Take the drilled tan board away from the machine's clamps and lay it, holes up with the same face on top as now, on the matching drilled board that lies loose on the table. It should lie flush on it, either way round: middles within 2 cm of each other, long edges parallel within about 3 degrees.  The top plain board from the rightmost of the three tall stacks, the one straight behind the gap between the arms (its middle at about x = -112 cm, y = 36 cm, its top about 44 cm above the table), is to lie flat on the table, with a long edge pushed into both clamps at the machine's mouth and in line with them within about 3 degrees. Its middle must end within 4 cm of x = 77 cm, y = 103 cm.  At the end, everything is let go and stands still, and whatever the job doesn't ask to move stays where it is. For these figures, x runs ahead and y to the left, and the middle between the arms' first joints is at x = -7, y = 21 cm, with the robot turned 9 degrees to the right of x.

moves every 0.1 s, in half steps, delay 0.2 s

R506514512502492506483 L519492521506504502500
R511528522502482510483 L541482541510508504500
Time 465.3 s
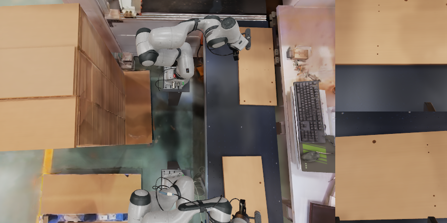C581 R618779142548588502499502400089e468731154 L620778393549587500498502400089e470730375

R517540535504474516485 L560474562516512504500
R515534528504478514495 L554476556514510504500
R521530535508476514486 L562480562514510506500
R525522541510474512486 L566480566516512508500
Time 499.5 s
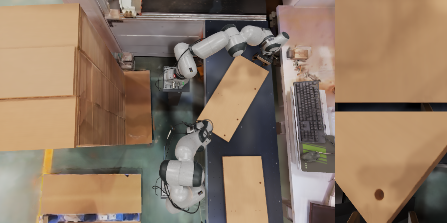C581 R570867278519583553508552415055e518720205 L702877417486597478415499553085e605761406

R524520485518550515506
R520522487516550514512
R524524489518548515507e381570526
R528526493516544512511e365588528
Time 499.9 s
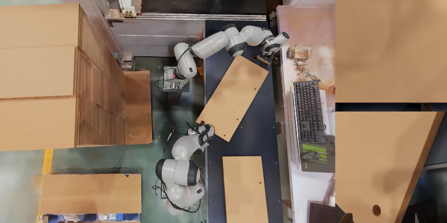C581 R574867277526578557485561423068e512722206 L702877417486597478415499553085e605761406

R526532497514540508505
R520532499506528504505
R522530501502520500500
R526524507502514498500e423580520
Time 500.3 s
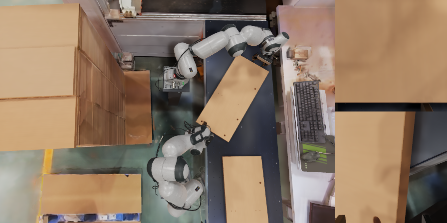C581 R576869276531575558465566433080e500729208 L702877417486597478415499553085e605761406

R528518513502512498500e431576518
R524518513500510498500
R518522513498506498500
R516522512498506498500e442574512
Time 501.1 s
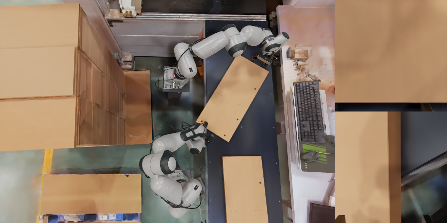C581 R579874277534574558460567438080e488742212 L702877417486597478415499553085e605761406

R510504504
R508502504
R506502502
R504504500
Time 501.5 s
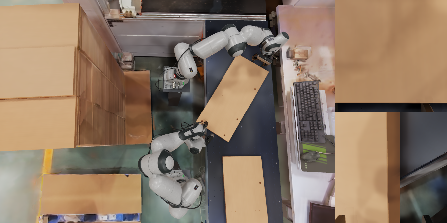C581 R579875278535574557460567438080e485744212 L702877417486597478415499553085e605761406

R502504498
hold
hold
hold
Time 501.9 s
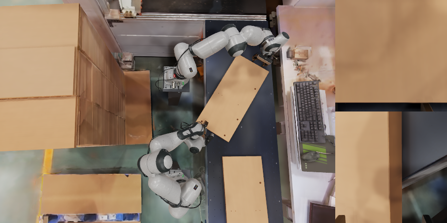C581 R580875278535574557460567438080e484747212 L702877417486597478415499553085e605761406

hold
hold
hold
R508498508 L500492500504500496500
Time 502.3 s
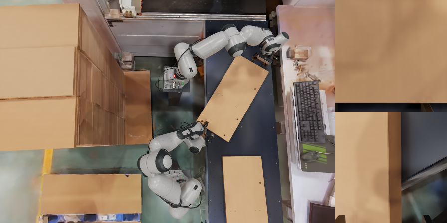C581 R580875278536574556460567437080e483747212 L702877417486597478415499553085e605761406

R518496517500496500500 L500484500510498492500
R525496527e504520514 L500484500510498492500
R531498533e503528520 L496484500508498496500
R529498531 L494484502506498498500
R521500525 L494484502
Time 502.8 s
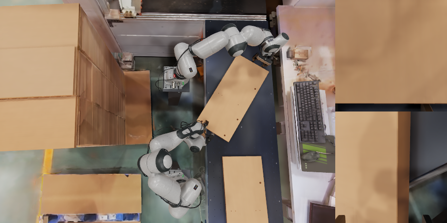C581 R582874280536575556461566437080e484747213 L703877416488597480415500553085e605759405

R517498519 L492484498
R516492516e490522504 L490482496
R519484523504500500500e488522502 L488484490500500502500
R523476529508500498500 L486484486
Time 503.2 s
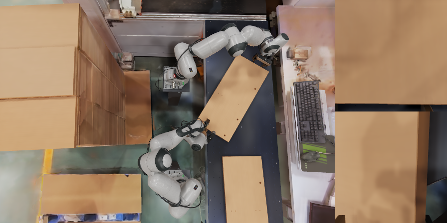C581 R583873282535575556461566436080e483749214 L703877416489598481415500552085e605758405

R527466539510500496500 L483484477496500506500
R533456549514498494500 L477484467494500506500
R536444557516498494500e490518502 L475484461494500508500
R540432565518498493500 L471484455492502508500
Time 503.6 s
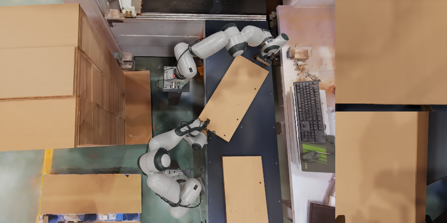C581 R583873282535576555460565436081e482751214 L703877416489598482415500552085e605758405

R542422567518498493500 L471484453492502510500
R542410569518498493500 L469484451492502510500
R544394569518498493500 L469484451492500510500
R544380569520498493500 L469484451492500510500
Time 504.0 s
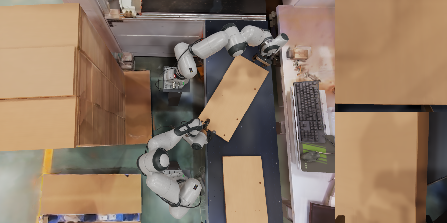C581 R583873283536576555460565436081e481752213 L703877416489598482415500552085e605758405

R546384565520500493500 L469484451492500510500
R548374565520500495500 L470484449490500510500
R548366563520502495500 L468484449490500510500
R550374562520502495500e532442489 L468484449490500510500
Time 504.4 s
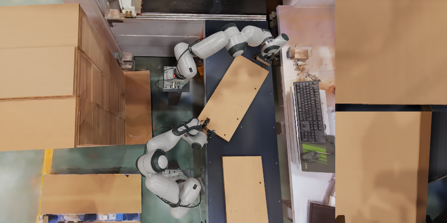C581 R583870284535576555461565435081e479751211 L703877417489598483415500553085e605758405

R556374552520500495500 L460484431488498512500
R561378538520498495500 L453486415486496514500
R571386518520496495500 L449486404486494514500
R578394500520492495500 L445486396486490514500
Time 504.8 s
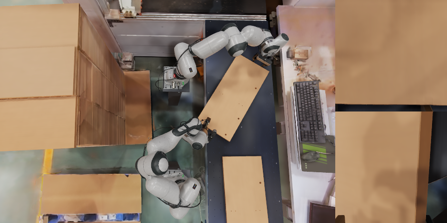C581 R583864284535576555461565435081e480747209 L703877417490598483415500553085e604757405

R585402485520488493500 L439486386486488514500
R589408475520486493500e558430492 L436486378486486514500
R578412486520486493500e562430494 L436486382484488514500
R576416488522484495500 L434486380484488514500
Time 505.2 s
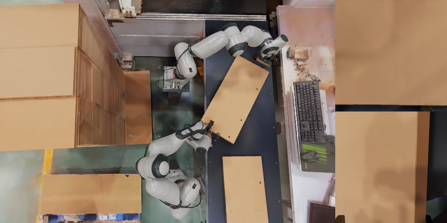C581 R589860276534576556463565434081e481743208 L703877414491598484413500549085e604755404

R578422490524484495500 L434486382484488514500
R578424502524484495500 L437484388484488514500
R584426499524484493500e582444510 L437484386484488512500
R588426499524484493500e588444513 L437484386484486512500
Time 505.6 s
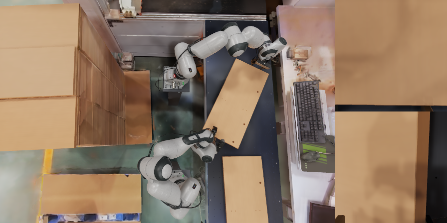C581 R594859265531576557466564431081e484739207 L700877409491598484411500545085e603752402

R582424510526486493500 L441484390484488512500
R586424509528484493500 L441484388484488510500
R588424507528482493500 L441484386484486510500
R581424518530484491500 L445484392486488510500
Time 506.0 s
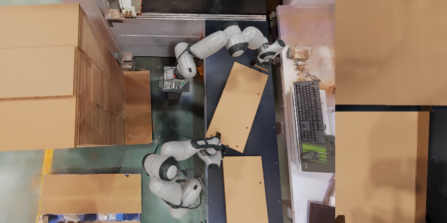C581 R601860253526578557470563428081e492736210 L697877404492598483408499539085e602748400

R588424513530484491500 L445484388486488510500
R590424511530484491500e606454507 L445484386486486510500
R581424522530484491500e598454501 L449484392486488508500
R587422519532484491500 L449484390486488508500
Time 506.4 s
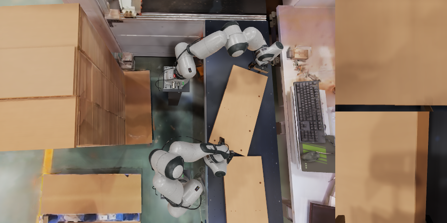C581 R607860242521578559473562426081e500735215 L694877399492598482406499533085e600744398

R590420517534484491500 L449484388486486508500
R583420529534484489500 L453482395486488508500
R589420525532484489500 L453482393488486506500
R595420523532482489500e617460484 L455484393488486506500
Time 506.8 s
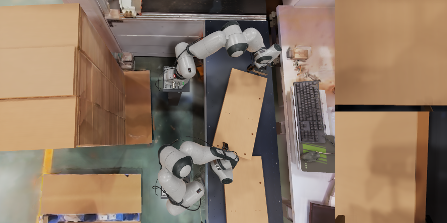C581 R613860232517579560477562425081e512734218 L691877394493598481404499528085e599742396

R587420535532484489500e601460479 L459484401488488506500
R593420529534484489500 L459482397488486506500
R595420527534482489500 L459482395488484506500
R583420539534484491500 L463484401488488506500
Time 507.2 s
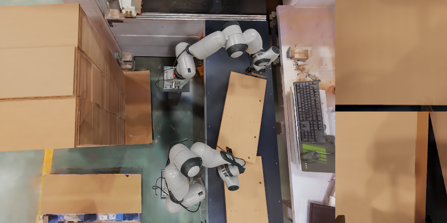C581 R620860223514579560481562424081e524734221 L688877389494598481403499523085e598739394

R589422533534482491500 L461482397488486504500
R593424529532480491500 L461484393488484504500
R581428540532482491500e587474465 L465482401488486504500
R585428535532480491500e593480461 L463482397490484504500
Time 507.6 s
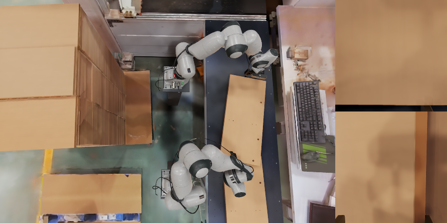C581 R627859215510578562484563424081e537734221 L685877384495598480402499517085e597737392

R587430529530478491500 L461482393490484504500
R573430544532480491500 L467482401490486504500
R575428544532482491500 L467482401488486504500
R571430546532482493500 L469482403488486504500
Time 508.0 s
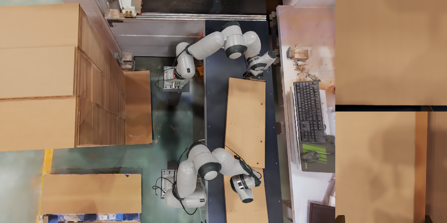C581 R635858207507578563489563423081e549735219 L683877379497598481401499512085e595734390

R562432552530482493500 L477482417490488502500
R558432556530482493500 L484482429492488502500
R544442559528486493500e537484467 L490482440492490502500
R532454561528488495500e527482471 L492482448492492502500
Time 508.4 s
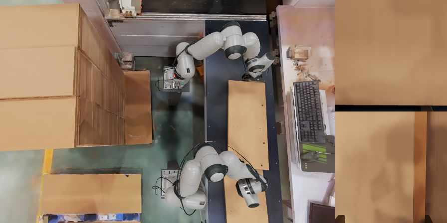C581 R642858201505577563493563423081e558737217 L680877376498598480400499507085e594733388

R522458553526490495500 L495482460494494500500
R521462541524492495500 L495482470494494500500
R519460523520494495500 L497482478496494500500
R520460505518494493500 L498482488496494500500
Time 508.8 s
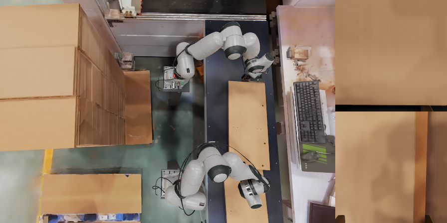C581 R644859200503577564494564423081e563739216 L680877375498598481400499506085e594732388

R516462494516494494500 L500482492496494500500
R516462492516496494500e525478467 L502482496496494498500
R508476490512496494500e523480469 L504482498498494498500
R496488490510494496500 L506482498498494498500
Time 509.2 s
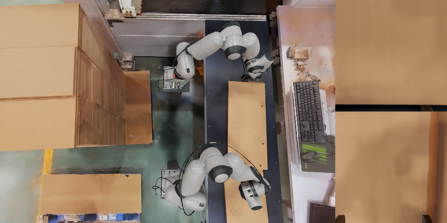C581 R645859198503577564495564423080e565739215 L679877375498598481400499506085e594732388

R490492492510494498500 L508482498498494498500
R490494496510494498500 L508482498496494498500
R492492502512494498500 L510482498496494498500
R492492502512494498500 L510482498496494498500
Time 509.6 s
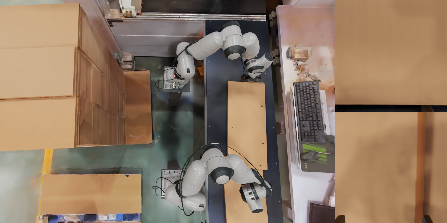C581 R646859194503577563495563423080e567739214 L679877375498598481400499505085e593732388

R490492500512494498500 L508482498
R490490498510494498500 L508486496
R490490498510494498500 L504490496
R490490504512494498500 L502496496
